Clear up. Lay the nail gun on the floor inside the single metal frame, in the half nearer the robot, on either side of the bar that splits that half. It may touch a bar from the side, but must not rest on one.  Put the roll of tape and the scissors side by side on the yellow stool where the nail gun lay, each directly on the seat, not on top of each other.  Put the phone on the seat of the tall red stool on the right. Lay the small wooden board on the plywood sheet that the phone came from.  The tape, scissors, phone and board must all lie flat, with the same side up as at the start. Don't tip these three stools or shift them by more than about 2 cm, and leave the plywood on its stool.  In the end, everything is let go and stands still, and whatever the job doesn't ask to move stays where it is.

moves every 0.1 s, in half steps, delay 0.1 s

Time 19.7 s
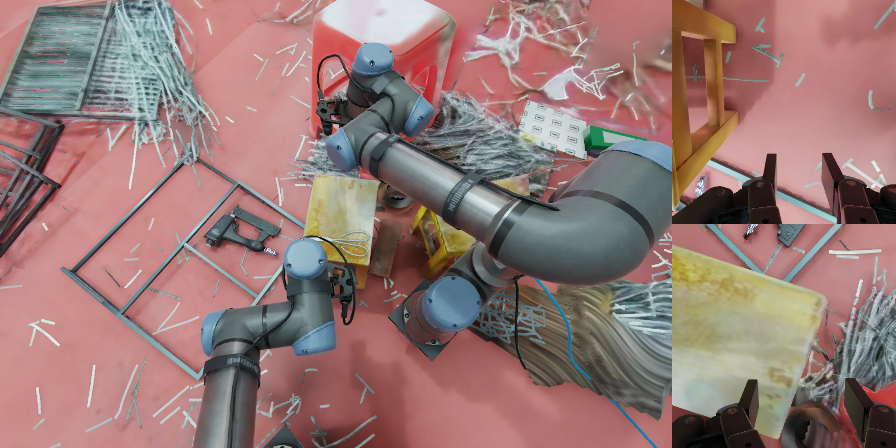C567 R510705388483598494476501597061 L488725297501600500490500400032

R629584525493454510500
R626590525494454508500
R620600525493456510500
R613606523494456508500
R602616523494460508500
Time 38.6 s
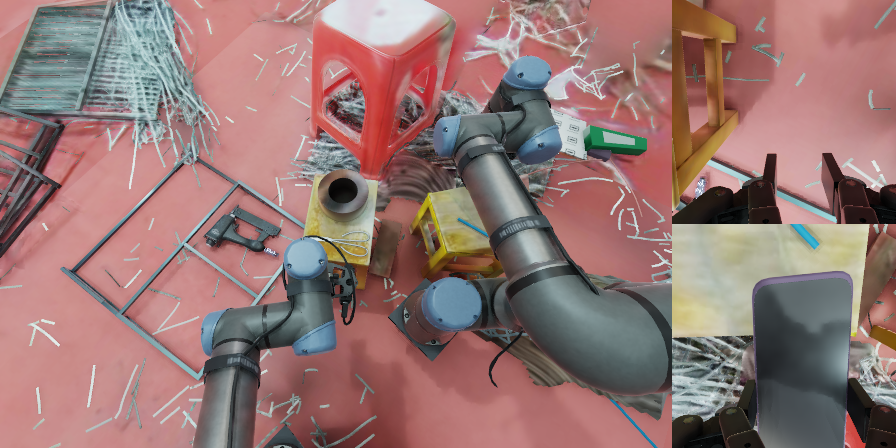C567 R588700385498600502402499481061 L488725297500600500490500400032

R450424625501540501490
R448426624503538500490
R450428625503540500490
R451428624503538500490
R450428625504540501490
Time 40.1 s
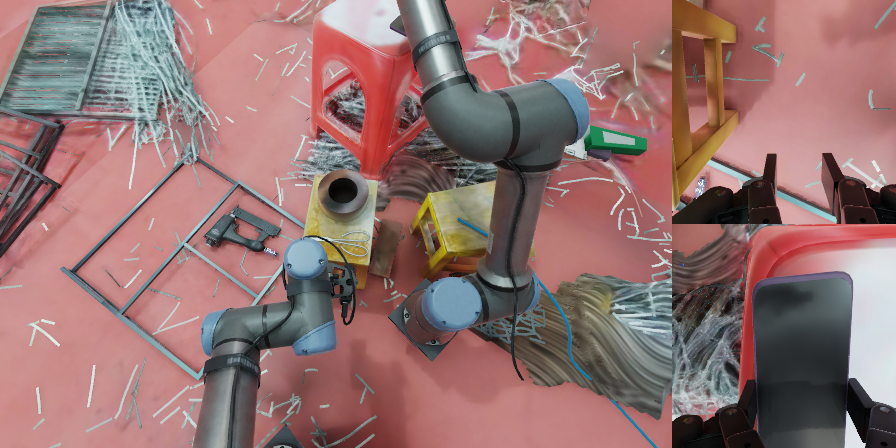C567 R552661474500600507424496565062 L488725297500600500490500400032

R484522527496518501490
R493512513500508500490
R499504499
hold
hold
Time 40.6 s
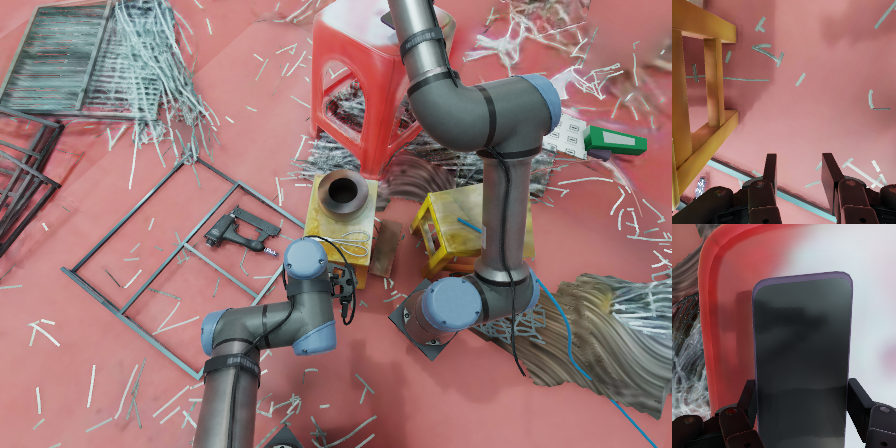C567 R549664480500600505431496573062 L488725297500600500490500400032

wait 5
R499520504494500500490
R496542510489502500490
R496558510489502500490
R500560506494502500490
R501546501
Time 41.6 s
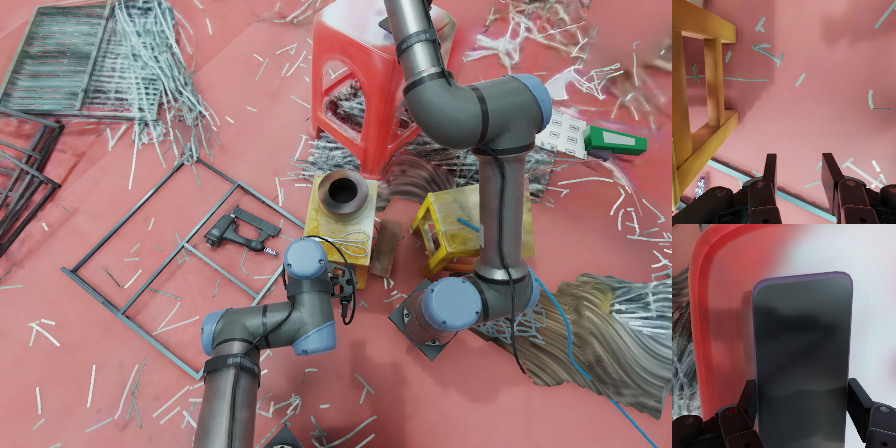C567 R548671481500600500432500573062 L488725297500600500490500400032

R501526501
R501510501
R503506500
R503502500500500500519
R501502501500500500519
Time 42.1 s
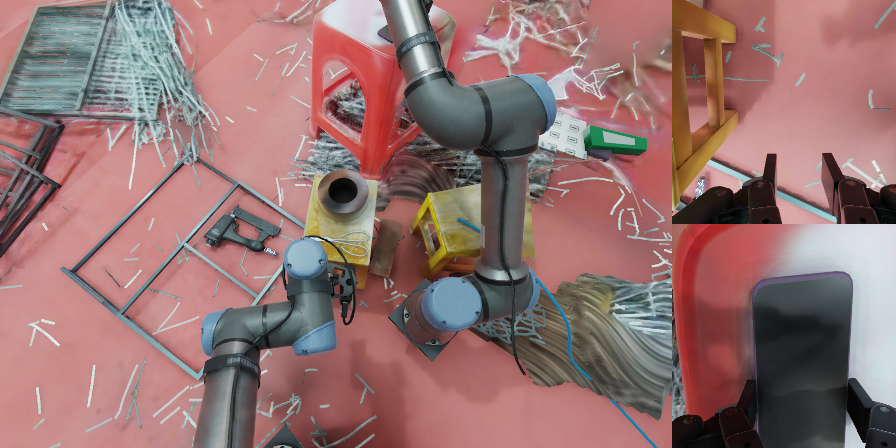C567 R548676481500600500432500573062 L488725297500600500490500400032

R501502501500500500519
R500500500500500500513
hold
hold
R500482500
R500464500
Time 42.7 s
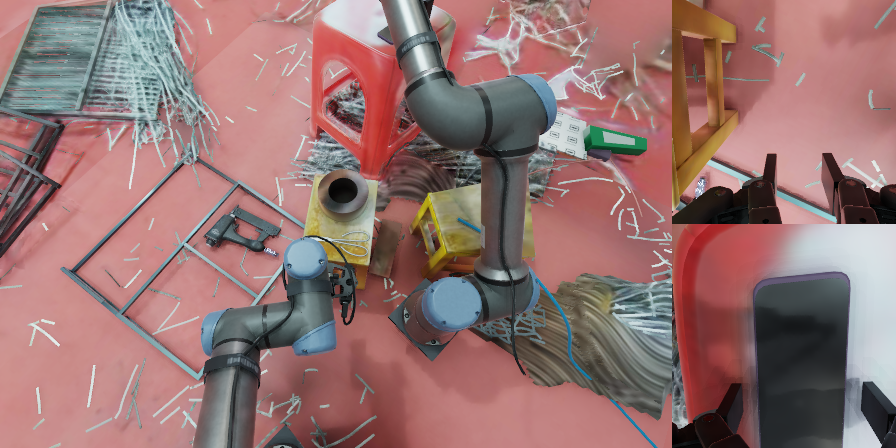C567 R548675481500600500432500573080 L488725297500600500490500400032

R511450477500498503500
R523452452499496507500
R543464407498492513500
R553472383500490517500
R560496362496488518500
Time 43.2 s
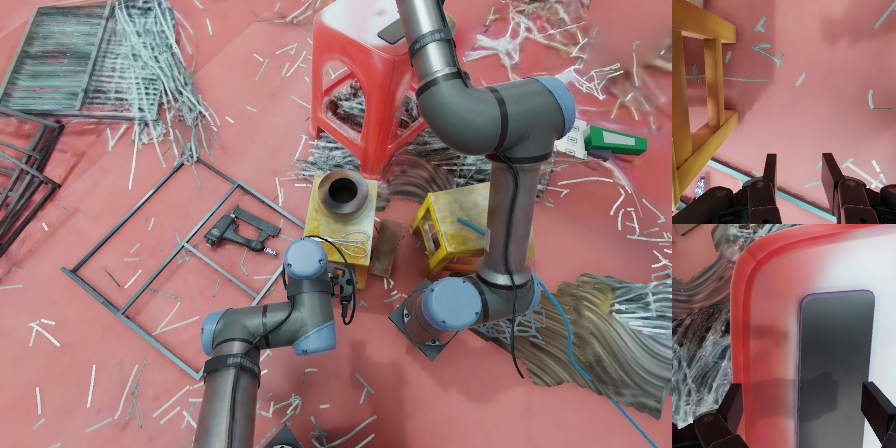C567 R555666467494600499429496570080 L488725297500600500490500400032

R559510363493488518500
R555540367489488517500
R549558373489488517500
R533592391484488515500
R519610405484488515500
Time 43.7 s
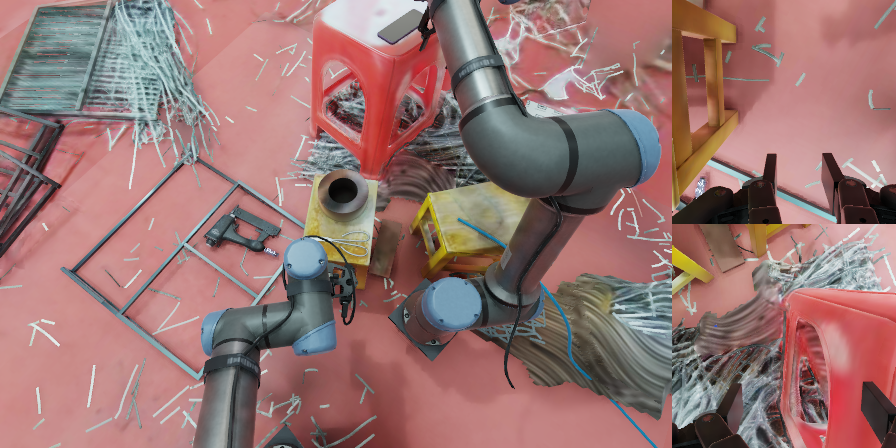C567 R567676437480598490423491564080 L488725297500600500490500400032

R505630425484488513500
R498634435484488513500
R492638443484488510500
R489642446483488508500
R486646446483488508500
